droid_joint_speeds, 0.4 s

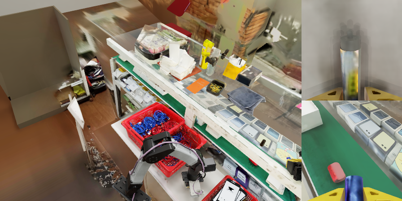R joints -9 89 88 -38 -45 -29, 425 -257 325, 65 61 -45, 68 -73 -1, 14. L joints -44 109 65 -46 4 92, 224 78 13, -6 -4 -100, -69 72 1, 17. Camera -323 -65 1126, 58 44 -68, 60 -80 0

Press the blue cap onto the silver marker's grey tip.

[-0.04, 0.02, 0.21, -0.35, -0.07, -0.06, 1.00, 0.00, -0.09, 0.12, -0.28, -0.04, -0.06, 1.00]
